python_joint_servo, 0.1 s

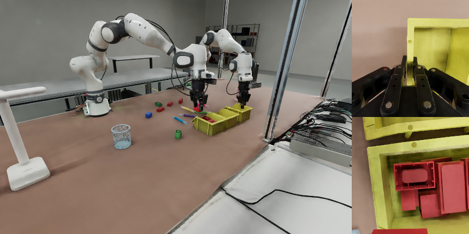R joints 16 38 18 -86 -17 126 -40, 626 -157 128, 7 -1 -100, 99 -14 7, 47. L joints -20 48 -7 -78 9 138 -25, 713 208 72, 14 -8 -99, -6 -100 7, 10. Camera 1295 -925 505, -69 61 -40, 66 75 0
right.servo_j([0.286, 0.668, 0.314, -1.505, -0.300, 2.196, -0.692])
right.gripper.move(0.047)
left.servo_j([-0.344, 0.842, -0.125, -1.364, 0.153, 2.407, -0.438])
left.gripper.move(0.010)

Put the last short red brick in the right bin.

right.servo_j([0.298, 0.783, 0.328, -1.319, -0.301, 2.108, -0.792])
right.gripper.move(0.007)
left.gripper.move(0.000)
